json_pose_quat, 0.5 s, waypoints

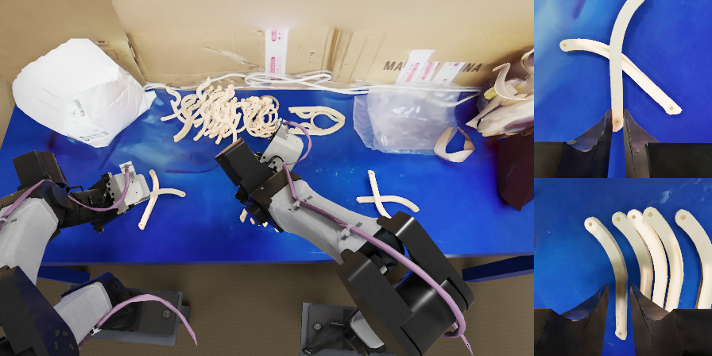R 256 0 20, 50 7 -86, -29 -92 -24, 20. L 206 254 26, 42 -50 -76, -86 -48 -16, 10. Camera 11 -41 815, 33 2 -94, 8 -100 1
{"right": {"position": [0.256, 0.000, 0.020], "rotation": [0.082, -0.949, 0.176, -0.247], "gripper": 0.020}, "left": {"position": [0.206, 0.254, 0.026], "rotation": [0.107, 0.792, -0.501, 0.332], "gripper": 0.010}}

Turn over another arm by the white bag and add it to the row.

{"right": {"position": [0.256, 0.001, 0.037], "rotation": [0.085, -0.948, 0.177, -0.249], "gripper": 0.018}, "left": {"position": [0.205, 0.253, 0.038], "rotation": [0.104, 0.789, -0.506, 0.332], "gripper": 0.000}}
